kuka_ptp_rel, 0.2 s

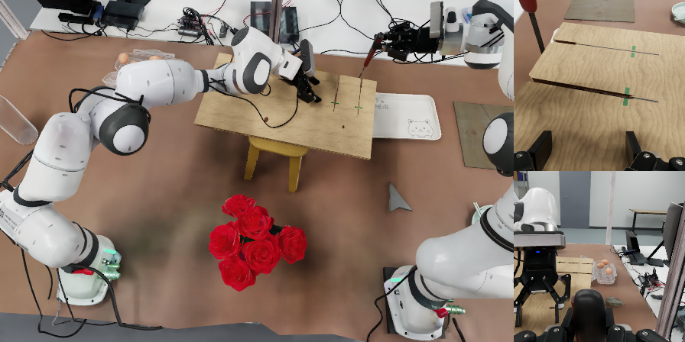R joints -7 19 3 -100 77 102 -122, 668 -329 405, 14 95 -26, 99 -13 8, 31. L joints -31 51 -25 -68 -23 150 61, 576 -168 257, 7 -73 -68, -100 -9 0, 71. Camera -206 -18 1196, 44 3 -90, 9 -100 2

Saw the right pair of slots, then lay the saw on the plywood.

R: PTP_REL {A1 0.30, A2 -1.48, A3 -0.15, A4 -0.89, A5 -0.62, A6 0.78, A7 0.14}
R: GRIP(0.0)
L: GRIP(70.3)
